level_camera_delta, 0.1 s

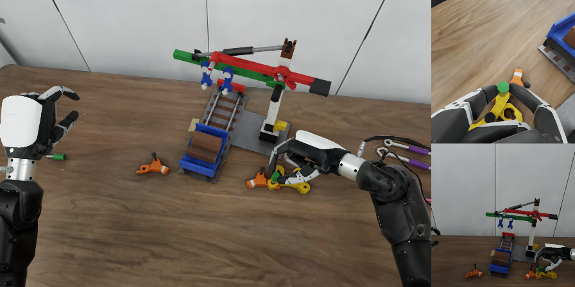R 131 702 288, -59 71 -38, -57 -3 82, 12, tips -7 140 175, -4 172 170, -12 129 110, -34 125 105, -51 127 109. L -302 587 402, 53 59 61, 16 -78 61, 21, tips 52 135 169, 48 178 163, 41 132 105, 62 128 97, 78 128 96. Camera 759, -1 88 47, 100 1 0

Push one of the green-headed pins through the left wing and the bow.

R499503500500499501488t500500500i500500500 L500500500500500500506t500500500i500500500
